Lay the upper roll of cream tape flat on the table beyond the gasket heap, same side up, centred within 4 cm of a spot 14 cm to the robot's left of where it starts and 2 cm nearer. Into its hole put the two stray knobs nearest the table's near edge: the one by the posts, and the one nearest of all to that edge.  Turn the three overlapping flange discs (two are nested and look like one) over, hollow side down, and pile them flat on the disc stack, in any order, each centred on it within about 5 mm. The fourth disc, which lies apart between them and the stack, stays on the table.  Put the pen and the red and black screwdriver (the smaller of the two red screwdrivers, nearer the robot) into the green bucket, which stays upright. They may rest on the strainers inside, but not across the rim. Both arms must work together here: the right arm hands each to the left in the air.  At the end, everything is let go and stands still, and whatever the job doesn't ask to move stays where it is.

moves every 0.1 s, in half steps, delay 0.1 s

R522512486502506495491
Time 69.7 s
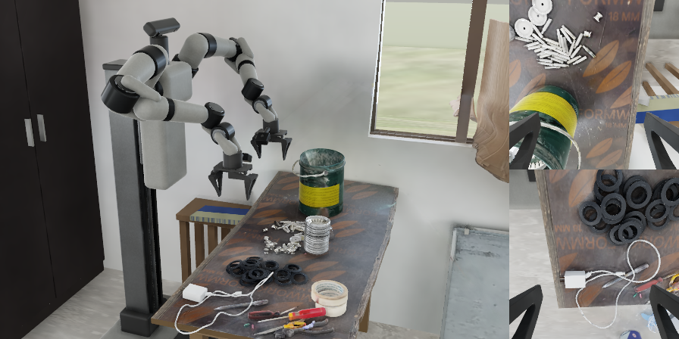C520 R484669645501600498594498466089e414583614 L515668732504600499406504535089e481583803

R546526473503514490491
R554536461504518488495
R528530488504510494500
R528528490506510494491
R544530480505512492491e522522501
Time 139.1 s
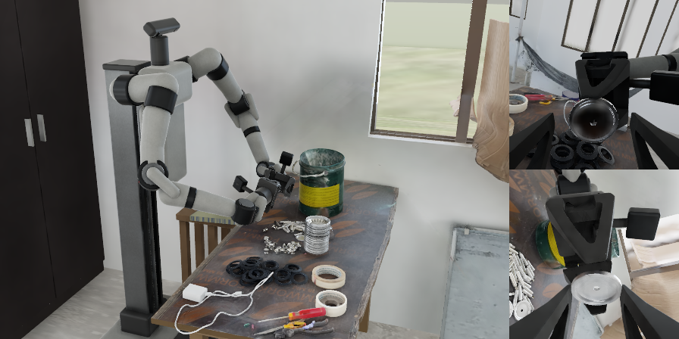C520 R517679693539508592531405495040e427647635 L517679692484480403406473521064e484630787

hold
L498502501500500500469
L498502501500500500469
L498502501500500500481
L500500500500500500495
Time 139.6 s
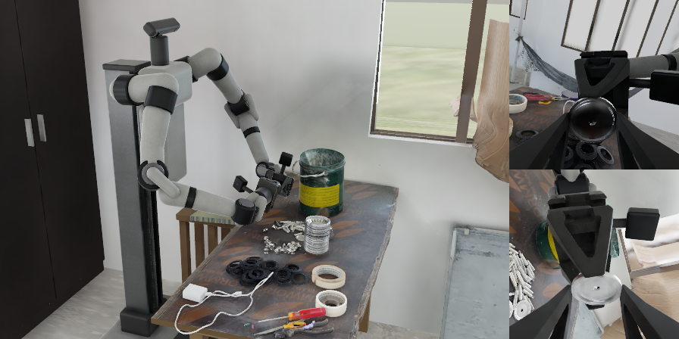C520 R517679693539508592531405495040e427647635 L516680692484480403406473521040e484630787

L500500500500500500495
L500500500500500500495
L500500500500500500505
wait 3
R500498500500500500518
R500498500500500500518
R500500500500500500513
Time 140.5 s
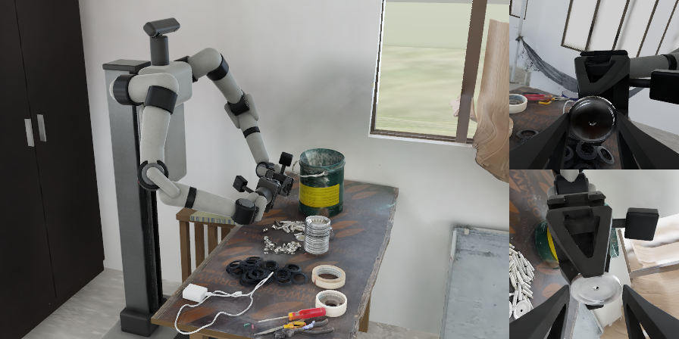C520 R517679693539508592531405495049e427647635 L516680692484480403406473521040e484630787

R499504498
hold
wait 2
R496502482491500503500 L505502513515502495500
R492502465483498506500 L509502526528504490500
R491502452479498506500 L524500538538506486500
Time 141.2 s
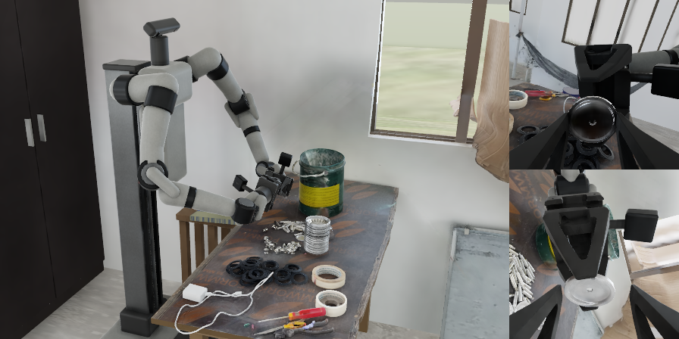C520 R516679693538510592532405497056e426646634 L516681692483485403406473521040e485628788

R496500448477500506500 L538500540539504484500
R485508465474492499500 L534502528537506485500
R473520478469484492500 L526506520535506485500
R469528484467480491500 L530506517535506485500
R467526486469480490500 L531506516537504485500
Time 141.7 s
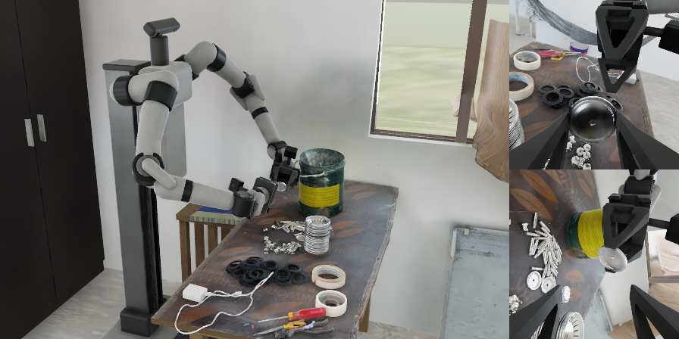C520 R512682684531531590531407521056e425639627 L522683699478519404404478517040e489612791

R475530494468480488500 L537506514537504485500
R481532505468480488500 L537506514537506485500
R486526516469480490500 L536506512535506485500
R492520520469478490500 L536506511535506485500
R495518523469478490496 L534508507535506485500
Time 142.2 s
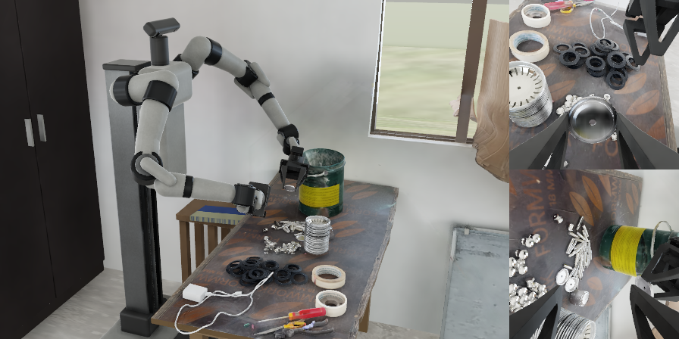C520 R506691684520554582517416551056e425638627 L530686703479551417402485515040e492602790

R502516523468478488500 L537508508535506485500
R501518527469478490494 L538508510535506485500
R502520529469478490500 L538508510535506485500
R505518532470478487500 L536508511535506485500
R508518535470478487500 L537508508535504485500
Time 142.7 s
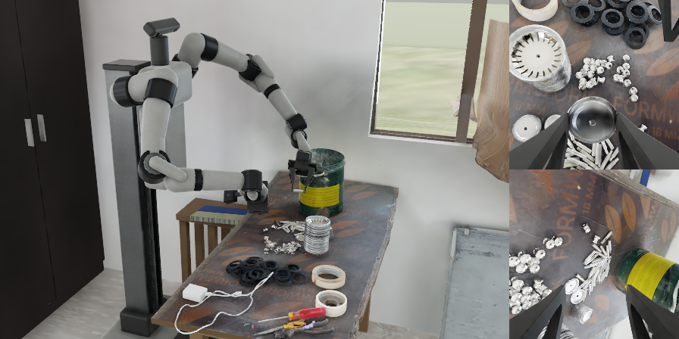C520 R505697689510573567500433574050e430638629 L539690706482576438402491517040e496595784

R507520536468478488495e537490514 L537508508535504485500
R507520538468478488495e540488516 L535508509537506485500
R513520531468480488494 L532510507537506485500
R517520530470482487500 L532512506536506487500
R512522532468480488500 L536520504530506489500
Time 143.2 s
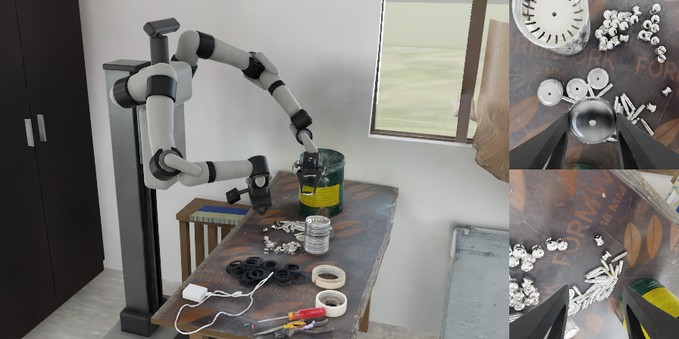C520 R506703698507588546479456587043e438637633 L547693709492594466402498518040e499593774

R506524534469480490500 L539530507524506491500
R507520531471482489495 L537546508513502495500
R509516526473482491495 L534560505
R507512521480486492500e535486519 L520558503
R509514518480488492500e535484521 L518560502
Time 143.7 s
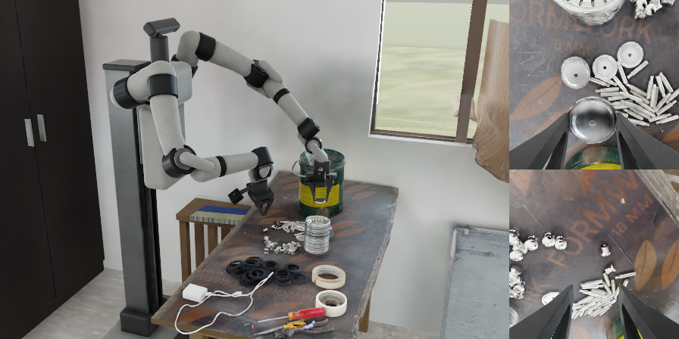C520 R506709706508597525462480590037e446638641 L558703712498598480402502520039e502599763

R512516517475486490500 L525560498
R512514517478488491500 L521556499
R509522531485488493495 L501534497
R511534526485490495495 L493512492
R506528521489492498500e523496530 L495500493
